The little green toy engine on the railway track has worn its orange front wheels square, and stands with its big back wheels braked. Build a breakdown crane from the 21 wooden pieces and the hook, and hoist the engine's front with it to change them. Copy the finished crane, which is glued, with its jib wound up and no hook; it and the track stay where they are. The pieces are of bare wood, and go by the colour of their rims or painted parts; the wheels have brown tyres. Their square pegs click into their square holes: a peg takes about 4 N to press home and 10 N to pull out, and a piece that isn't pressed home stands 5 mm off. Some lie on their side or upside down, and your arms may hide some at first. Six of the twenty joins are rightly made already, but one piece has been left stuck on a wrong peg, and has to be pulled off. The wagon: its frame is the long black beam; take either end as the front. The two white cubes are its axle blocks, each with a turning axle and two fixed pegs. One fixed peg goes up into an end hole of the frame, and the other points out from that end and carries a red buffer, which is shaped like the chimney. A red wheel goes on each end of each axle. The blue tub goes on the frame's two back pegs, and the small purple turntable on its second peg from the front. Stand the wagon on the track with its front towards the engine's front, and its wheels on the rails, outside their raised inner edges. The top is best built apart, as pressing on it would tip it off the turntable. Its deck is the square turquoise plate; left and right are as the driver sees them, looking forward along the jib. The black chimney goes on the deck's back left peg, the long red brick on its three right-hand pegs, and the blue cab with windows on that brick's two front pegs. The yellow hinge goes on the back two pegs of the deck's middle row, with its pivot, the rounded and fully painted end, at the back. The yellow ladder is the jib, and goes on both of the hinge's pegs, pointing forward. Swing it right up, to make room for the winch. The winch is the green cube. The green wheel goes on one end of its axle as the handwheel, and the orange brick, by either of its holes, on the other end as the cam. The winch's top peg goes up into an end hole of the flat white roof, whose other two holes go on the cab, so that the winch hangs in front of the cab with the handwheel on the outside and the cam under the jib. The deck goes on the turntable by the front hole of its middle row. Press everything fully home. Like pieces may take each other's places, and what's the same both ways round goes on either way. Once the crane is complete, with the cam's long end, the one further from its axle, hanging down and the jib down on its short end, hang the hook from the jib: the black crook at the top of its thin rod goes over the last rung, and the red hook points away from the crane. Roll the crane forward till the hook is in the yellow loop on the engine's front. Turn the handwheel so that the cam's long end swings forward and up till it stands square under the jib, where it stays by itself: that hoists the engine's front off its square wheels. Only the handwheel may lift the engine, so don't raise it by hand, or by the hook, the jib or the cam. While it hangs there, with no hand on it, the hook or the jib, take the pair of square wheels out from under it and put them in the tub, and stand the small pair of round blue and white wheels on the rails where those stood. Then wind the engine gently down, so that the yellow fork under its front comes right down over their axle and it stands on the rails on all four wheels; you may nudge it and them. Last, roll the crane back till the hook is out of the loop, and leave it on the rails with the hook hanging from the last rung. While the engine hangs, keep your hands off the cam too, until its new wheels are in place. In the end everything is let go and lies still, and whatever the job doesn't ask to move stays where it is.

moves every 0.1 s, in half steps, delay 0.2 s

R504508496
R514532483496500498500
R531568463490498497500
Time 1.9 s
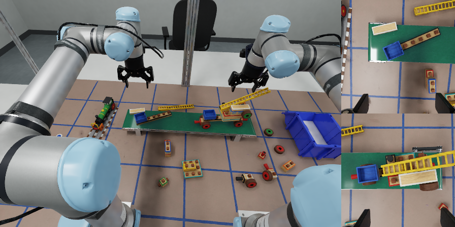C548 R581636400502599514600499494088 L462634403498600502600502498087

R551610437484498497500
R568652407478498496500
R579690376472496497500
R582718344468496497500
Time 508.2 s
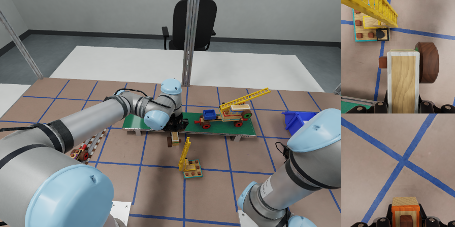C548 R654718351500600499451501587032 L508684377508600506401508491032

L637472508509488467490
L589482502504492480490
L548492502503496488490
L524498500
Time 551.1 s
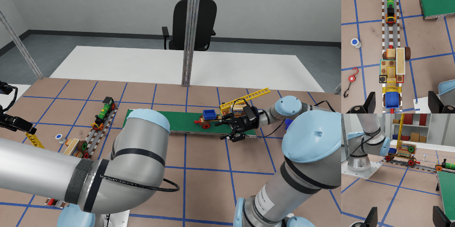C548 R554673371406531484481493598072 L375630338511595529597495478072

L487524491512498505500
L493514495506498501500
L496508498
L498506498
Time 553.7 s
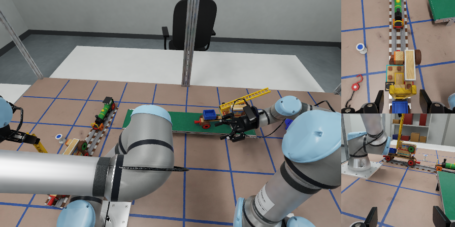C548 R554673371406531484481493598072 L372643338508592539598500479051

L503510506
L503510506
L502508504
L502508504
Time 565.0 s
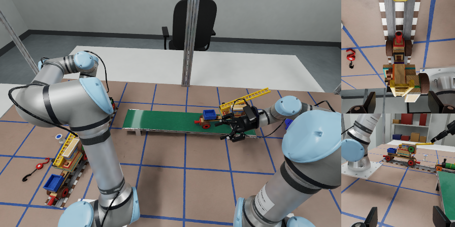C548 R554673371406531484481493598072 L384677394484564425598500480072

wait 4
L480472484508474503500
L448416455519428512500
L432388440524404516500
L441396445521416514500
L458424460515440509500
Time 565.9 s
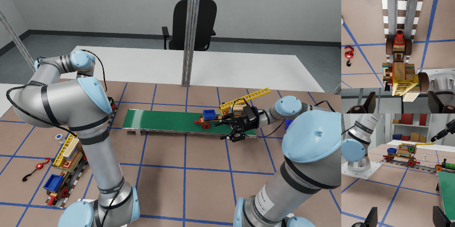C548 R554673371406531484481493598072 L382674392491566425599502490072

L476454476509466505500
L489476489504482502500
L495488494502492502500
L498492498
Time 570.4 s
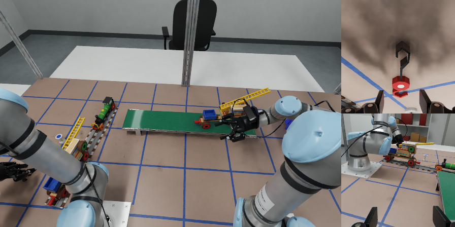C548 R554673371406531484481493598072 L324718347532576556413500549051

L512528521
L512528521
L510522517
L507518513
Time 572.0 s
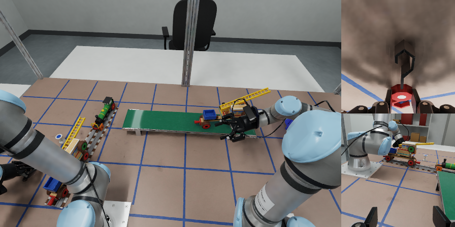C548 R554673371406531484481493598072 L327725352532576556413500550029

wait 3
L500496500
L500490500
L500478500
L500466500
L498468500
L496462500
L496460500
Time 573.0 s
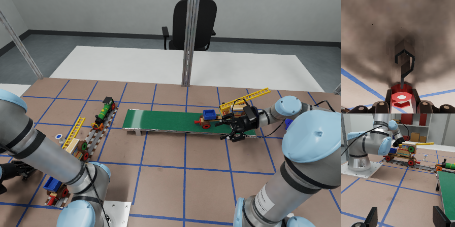C548 R554673371406531484481493598072 L328723352532576556413500550029

L496466500
L496474500
L496482500
L496488500
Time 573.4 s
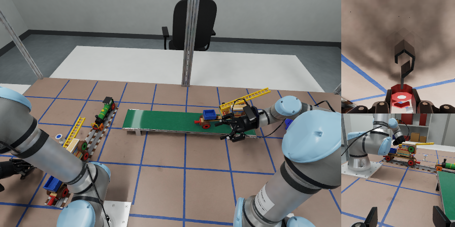C548 R554673371406531484481493598072 L328719352532576556413500550029

L496492498
L498496498
L498498498
hold
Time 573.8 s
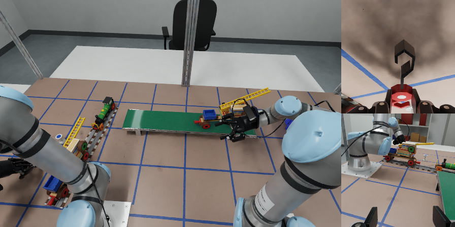C548 R554673371406531484481493598072 L327717352532576556413500550029

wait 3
L502500504498502502490
L511500515492510505490
L521496530485522511490
L535490551474536520490
L545480572467548531490
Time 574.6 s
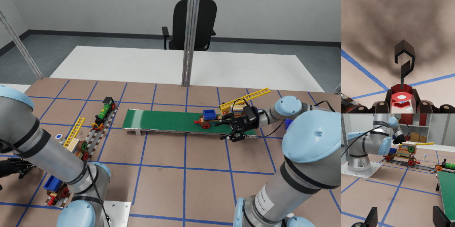C548 R554673371406531484481493598072 L327717352532577555414499551029

L554468591458560542490
L560450611455568554490
L566430629454572564490
L573404646455574574490
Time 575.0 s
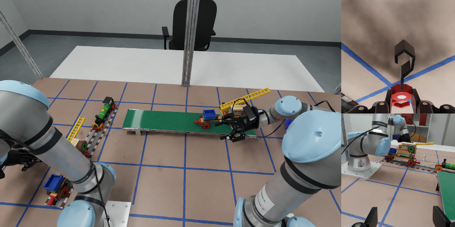C548 R554673371406531484481493598072 L332715360531587539425498566029

L583376663461574584490
L594348674468570591490
L577374638480554572490
L589356641489550573490
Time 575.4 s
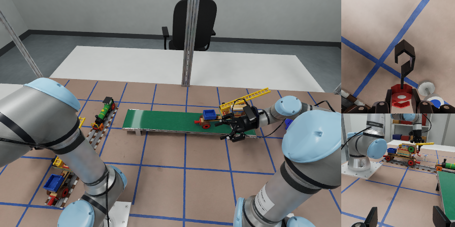C548 R554673371406531484481493598072 L340706376512598513450495586029

L605338641497546573490
L626316645503544576490
L605350615505534560490
L616342606511532557490
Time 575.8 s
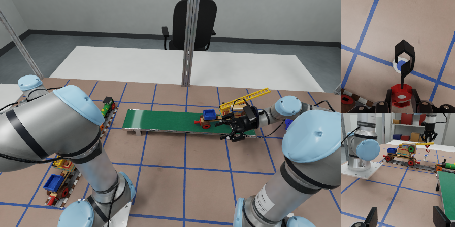C548 R554673371406531484481493598072 L351689394483598507474489596029

L619344594515528553490
L622344583516526549490
L615358570518522543490
L591388552515518533490
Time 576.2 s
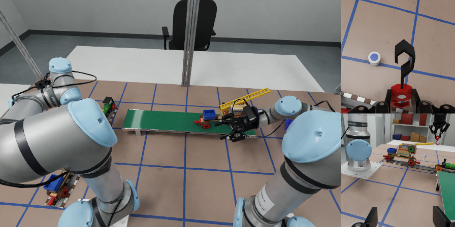C548 R554673371406531484481493598072 L364669407460590514492481598029

L563424532510512521490
L538456519507506511490
L521476510503504506490
L512488505
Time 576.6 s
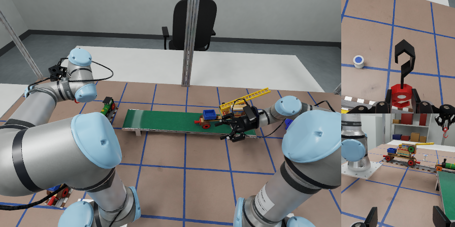C548 R554673371406531484481493598072 L375655414448582523503475597029

L506494503
L504498502
hold
hold
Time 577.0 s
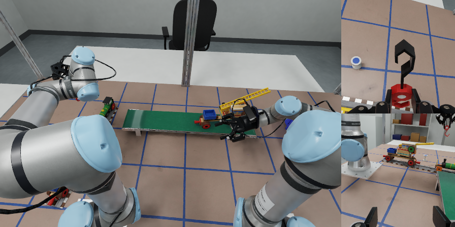C548 R554673371406531484481493598072 L377653415447581524504474596029

L504506500
L510520503500506502490
L521540506501512506490
L535568505501520510490
L551594503501528514490
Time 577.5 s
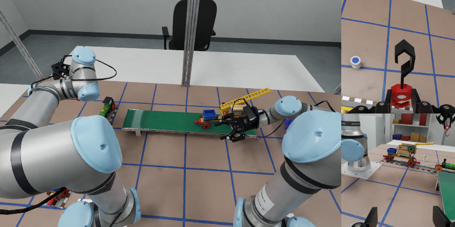C548 R554673371406531484481493598072 L378653415447581525505474596029

L566612496500534518490
L579624485500540520490
L588630472500544522490
L595628457500546524490
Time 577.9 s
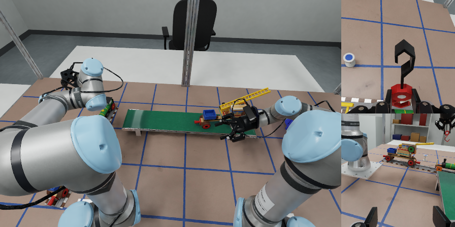C548 R554673371406531484481493598072 L383663416446578531517474595029

L595622443500544526490
L594610431500542526490
L587594424500540524490
L575576423500534522490
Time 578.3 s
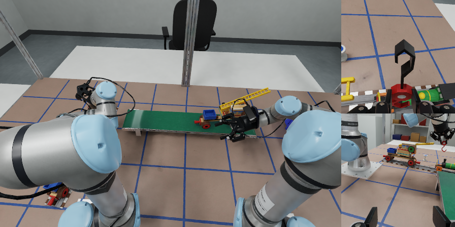C548 R554673371406531484481493598072 L394677412445572542536476590029

L562560430500528518490
L545542444501520514490
L529528461501514508490
L516518476500508504490
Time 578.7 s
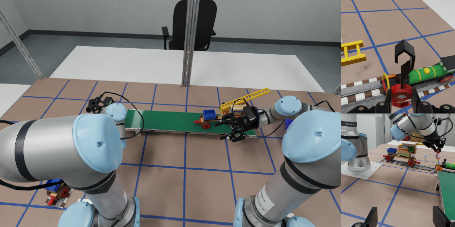C548 R554673371406531484481493598072 L404687404445567550551480583029

L509510485
L503508492
L502506496
L500504496
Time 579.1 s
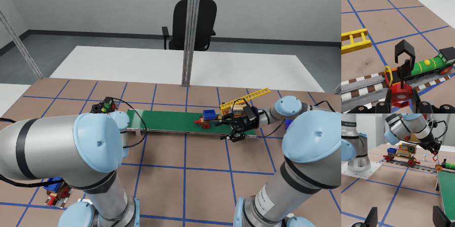C548 R554673371406531484481493598072 L407689400446565553556481581029

L500504498
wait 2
L488506501496494500490
L465516507490480501490
L433528512482462504490
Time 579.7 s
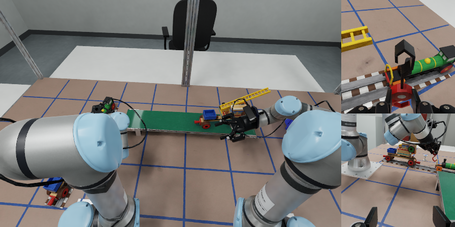C548 R554673371406531484481493598072 L407690400446566553556481581029

L403532519477446508490
L385532518473436514490
L385526518474438518490
L405516515478448518490
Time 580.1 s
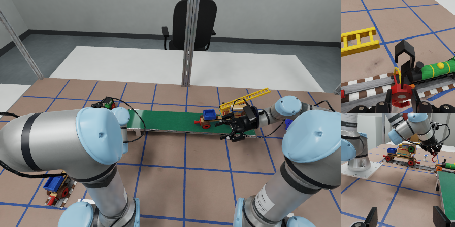C548 R554673371406531484481493598072 L400693401439568541545487588029

L435508510485464513490
L461502508491478509490
L478498504496490504490
L488498503
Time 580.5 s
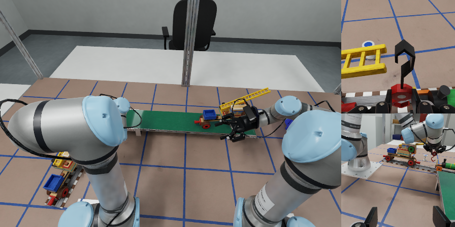C548 R554673371406531484481493598072 L389696402428567519525499597029

L494498503
L496498502
L498496502
L500496502
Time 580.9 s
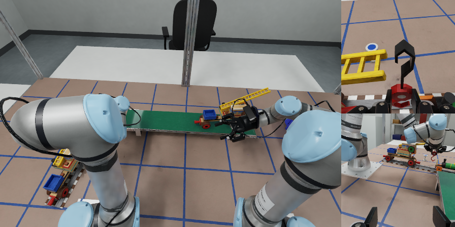C548 R554673371406531484481493598072 L387696403427566516522500598029

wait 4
L499500488
L498500476
L497500470
L495502466
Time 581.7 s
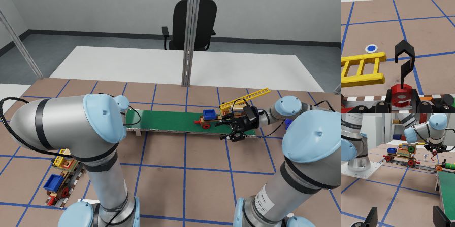C548 R554673371406531484481493598072 L386695403426566517522500598029

L493502465
L493506470
L494510476
L497518484
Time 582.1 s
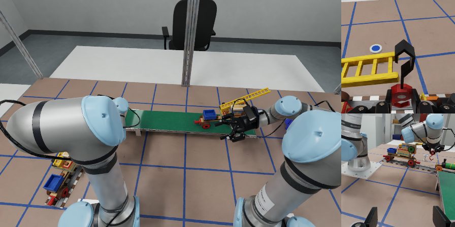C548 R554673371406531484481493598072 L386695399426566517522500598029

L497524488
L499528492
L499530494
L500526496
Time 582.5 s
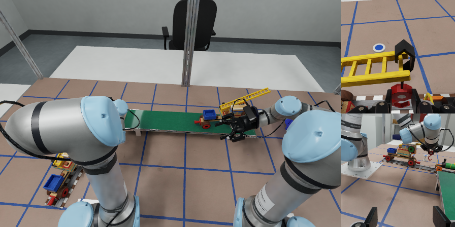C548 R554673371406531484481493598072 L385696397426566517522499598029

L500520498
L500516498498500500517
L500512498498500500517
L500508498498500500517
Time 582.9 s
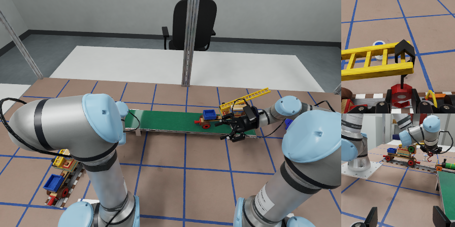C548 R554673371406531484481493598072 L385699397426566517522499598029

L500506498498500500517
L500504498500500500517
L500504498
hold
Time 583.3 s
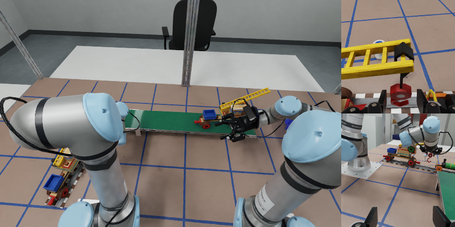C548 R554673371406531484481493598072 L385700397426566517522500598045

hold
hold
hold
hold
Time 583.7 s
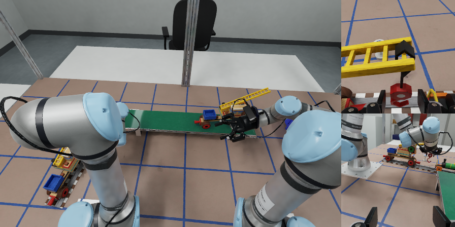C548 R554673371406531484481493598072 L385700397426566517522500598046

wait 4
L502498500
L502496500
L512488497
L520480496
L522478496
L528474495
L530472495
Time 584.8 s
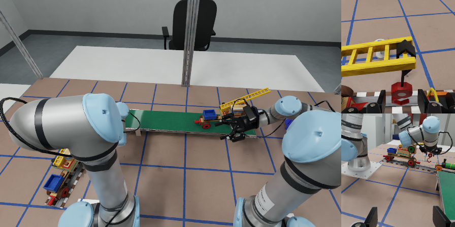C548 R554673371406531484481493598072 L386699396426566516522500598046

L528474495
L530472495500500500526
L532470495500500500526
L530472495500500500526
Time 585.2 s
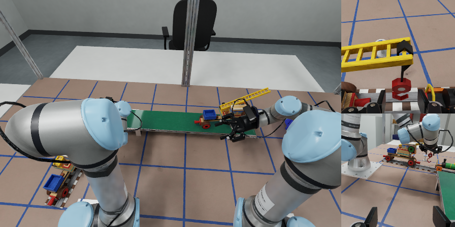C548 R554673371406531484481493598072 L390697395426566516522500598046

L522478498500500500526
L514484499500500500516
L508490499
L504494502
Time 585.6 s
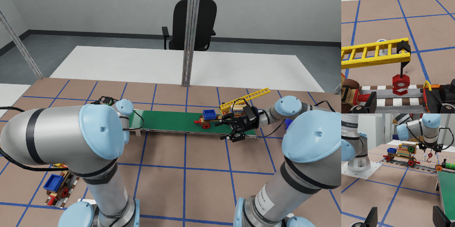C548 R554673371406531484481493598072 L393694395427566516522500598071

L502496502
L502498502
hold
hold
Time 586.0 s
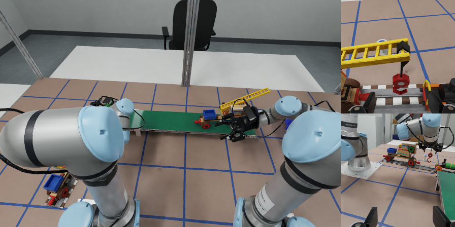C548 R554673371406531484481493598072 L394693395427566516522500598072

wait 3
L500494500
L500482500496500500500
L500462498490498499500
L500442496484498497500
L501420490480496496500
L502406482476496496500
L504400474476496496500
